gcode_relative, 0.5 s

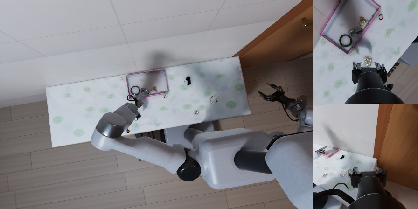R 288 -438 231, 71 33 -62, 40 -92 -3, 88. L 273 448 63, 0 1 -100, -80 -60 0, 67. Camera 212 297 1284, 8 -2 -100, -17 -99 0

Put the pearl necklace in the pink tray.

T2 G91 G1 X-2.4 Y-5.6 Z-22.9 A0.0 B0.4 C4.3 S68.6
